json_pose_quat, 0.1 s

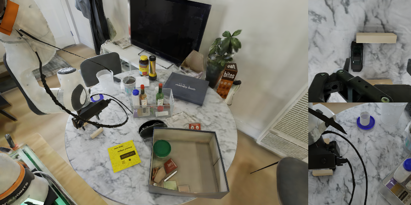R 342 111 68, -1 -1 -100, -100 2 1, 88. Camera 135 -456 736, 58 41 -70, 59 -81 1
{"arm": {"position": [0.342, 0.111, 0.068], "rotation": [0.004, 0.699, -0.715, 0.000], "gripper": 0.088}}

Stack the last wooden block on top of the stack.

{"arm": {"position": [0.343, 0.077, 0.057], "rotation": [0.000, 0.703, -0.712, -0.001], "gripper": 0.089}}
